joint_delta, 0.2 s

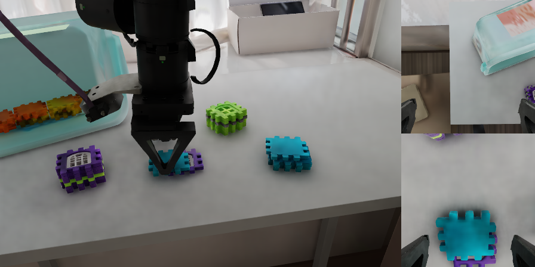R joints 53 124 88 -50 -2 -36, 245 29 29, 1 8 -100, 100 -1 1, 69. L joints 14 74 90 -79 5 11, 272 363 313, 47 3 -88, 3 -100 -1, 90. Camera -101 6 251, 86 -6 -51, -9 -99 -4

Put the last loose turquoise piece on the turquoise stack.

R502503482515500492501
